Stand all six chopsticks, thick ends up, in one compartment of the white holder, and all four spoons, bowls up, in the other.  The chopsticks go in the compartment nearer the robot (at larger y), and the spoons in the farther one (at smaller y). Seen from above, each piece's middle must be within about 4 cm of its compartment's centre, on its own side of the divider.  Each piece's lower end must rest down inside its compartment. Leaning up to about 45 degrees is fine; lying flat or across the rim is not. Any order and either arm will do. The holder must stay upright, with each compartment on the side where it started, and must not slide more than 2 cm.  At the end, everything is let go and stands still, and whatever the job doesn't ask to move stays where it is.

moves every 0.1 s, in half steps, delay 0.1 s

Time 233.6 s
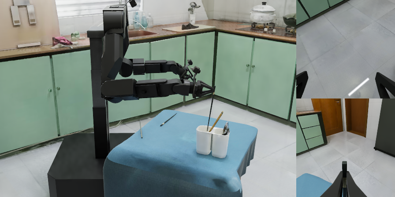C520 R581633638599510496495506400005e457636648 L582678826582556510502515401099e465653830

R488572494500502508495
R488570492502502508495
R488558496502502508495
R488552496500502508495
R488546496
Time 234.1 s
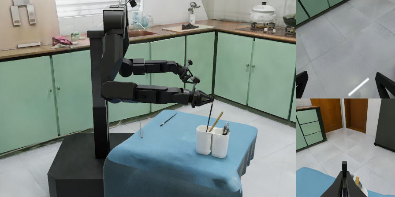C520 R581646638599512495494507400005e457638651 L582678826582556510502515401099e465653830

R488548494502500506495
R488546496502500506495
R488540496500502508495
R488538496500502508495
R488536498
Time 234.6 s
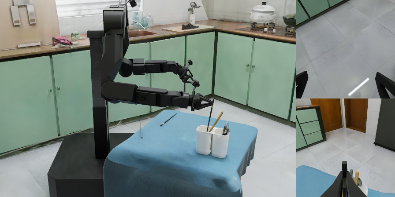C520 R581650638599512495494507400005e457638651 L582678826582556510502515401099e465653830

R488538496
R488536496
R490532496
R490528498500500504532
R490524498500500504532
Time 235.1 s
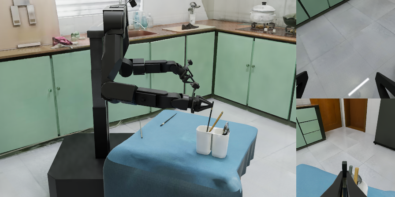C520 R581653638599512495494507400008e457638652 L582678826582556510502515401099e465653830

R490524496500500506525
R490522496500500506507
R490522496
R490518496
R492512496
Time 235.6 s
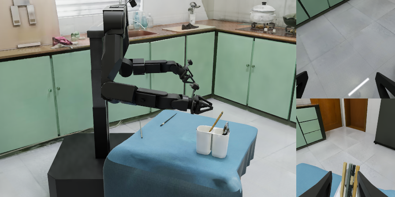C520 R580654638599513495494507400035e457638652 L582678826582556510502515401099e465653830

R496506498
hold
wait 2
R492496500
R486492500
R472482501
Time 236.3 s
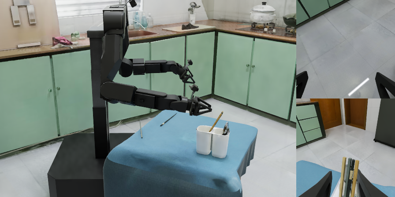C520 R579656638599515495494507400035e456638652 L582678826582556510502515401099e465653830

R462466507500498498500
R452462519500492498500
R447468529498488500500
R453486541496482504500
R461496549496478504500
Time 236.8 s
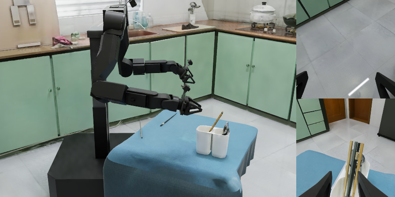C520 R568658642598521500498507400035e445637651 L582678826582556510502515401099e465653830

R473498544498482504500
R475506548498482506500
R473514562498476508500
R471520563496474508500
R471522559496476508500
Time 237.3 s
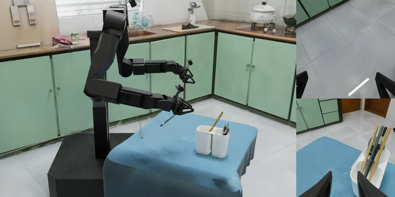C520 R558664655594530518517506402035e438633649 L582678826582556510502515401099e465653830

R473522560494476508500
R471522561494476508500
R471522561494476508500
R471522561494474508500
R471522561494474508500
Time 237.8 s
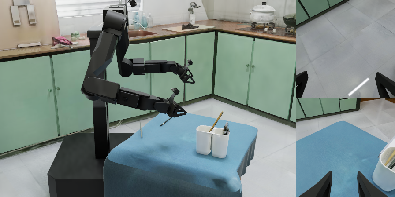C520 R550674669585540534536504407035e436631647 L582678826582556510502515401099e465653830

R473522560494476508500
R471522561494476508500
R471522563492476508500
R471522561492476506500
R471522563494474504500
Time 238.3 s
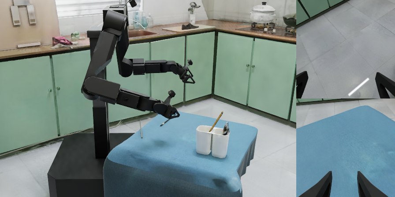C520 R542683681573550546552503414035e437630646 L582678826582556510502515401099e465653830

R473522564494474506500
R477522560492476506500
R481520560492476504500
R487516562492476502500
R503500540496486498500
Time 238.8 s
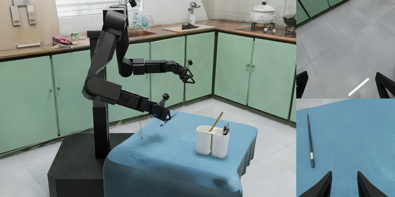C520 R531694697555562556570503429035e439631646 L582678826582556510502515401099e465653830

R501502544498486498500
R493510554496482500500
R489514562496480500500
R499506546498488498500
R505502536498490498500
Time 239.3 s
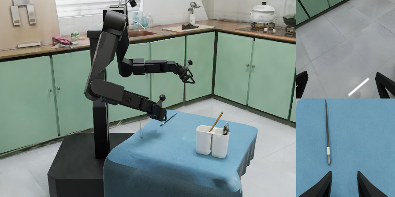C520 R525700707544567560580502440035e443633648 L582678826582556510502515401099e465653830

R507502532496490498500
R507500534498490498500
R507498530500492496500
R510496524500494496500
R512496518
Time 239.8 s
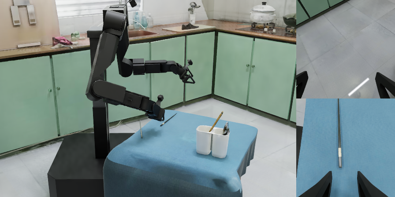C520 R522703713538570561584501446035e444635649 L582678826582556510502515401099e465653830

R514496518500496498500
R512496518498496498500
R514498518498496496500
R512496518
R516492514
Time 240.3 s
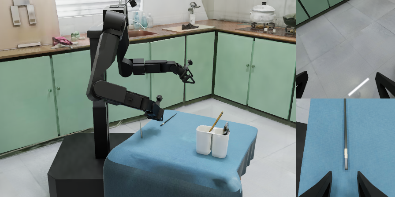C520 R520705715535571561586501449035e445636650 L582678826582556510502515401099e465653830

R518490506
R518490504
R518490504
R518490504
R520490504
R516492504
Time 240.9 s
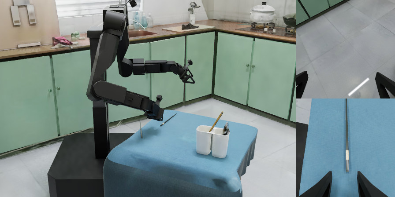C520 R520705717535571561586500450035e445637651 L582678826582556510502515401099e465653830

R510494504
R502498502
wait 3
R504502504500498500500
R506506508
R510514516
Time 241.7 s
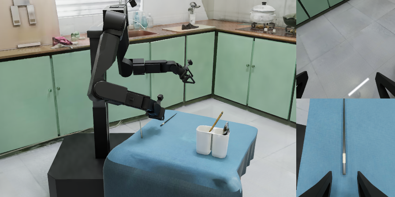C520 R523704717536570561587499450035e447637651 L582678826582556510502515401099e465653830

R506524518
R506532522
R508534518500498502500
R506528510
R502526504
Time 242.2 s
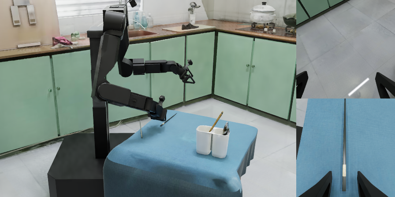C520 R525708723536569562587499451035e450641655 L582678826582556510502515401099e465653830

R500526504
R498524506
R500518504
R498518498
R498522498
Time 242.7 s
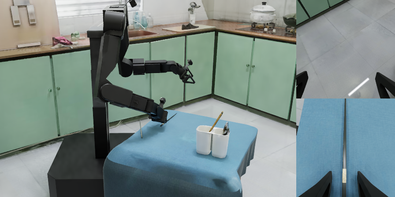C520 R526712725535570562587499452035e453642657 L582678826582556510502515401099e465653830

R496520498
R496516498
R498514498
R498512496
R498510498
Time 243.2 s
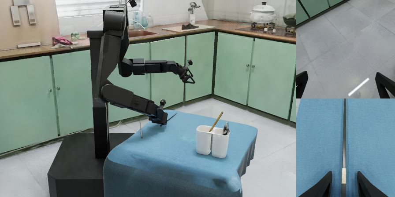C520 R526714725536570562587499451035e454643658 L582678826582556510502515401099e465653830

R496508498
R496506498
R496506498
R498506498
R498506498
R498504498
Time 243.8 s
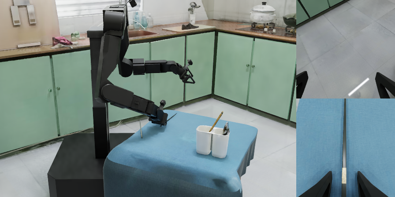C520 R526715724535570562587499451036e454643658 L582678826582556510502515401099e465653830

hold
hold
R498502498500500502464
R498502498500500502464
R504500492498502500477
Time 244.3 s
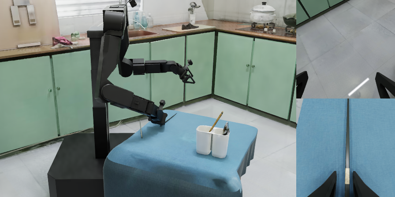C520 R525715725534570563588500453023e454643658 L582678826582556510502515401099e465653830

R500496490498502500495
R500494492500502500495
R500494492500502498495
R498488494
R498482496e490494492
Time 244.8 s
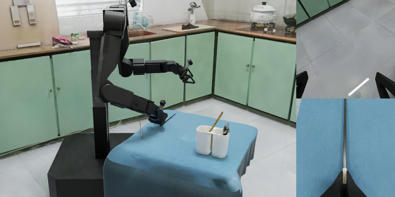C520 R526715725534570562588500452005e454643658 L582678826582556510502515401099e465653830

R498468496
R496454496
R496454494
R496464494
R496476494
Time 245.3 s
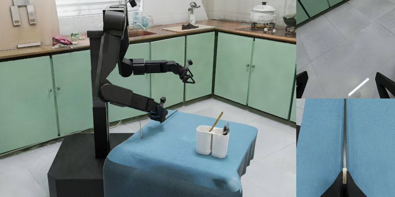C520 R526711725534571562587500451005e453642657 L582678826582556510502515401099e465653830

R496482494
R494488492
R494490492
R494490492
R496492494
